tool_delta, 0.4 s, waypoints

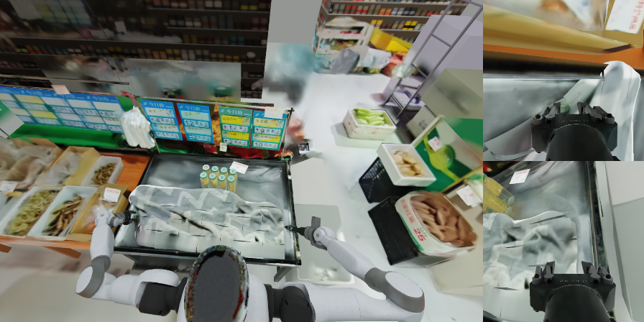R 309 1206 451, -35 82 45, 91 42 -6, 56. L -725 1299 568, 1 87 50, 2 -50 87, 35. Camera 1323, 1 77 63, 100 -1 0

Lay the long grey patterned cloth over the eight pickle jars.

R500500500500500500499 L501496499501500500485
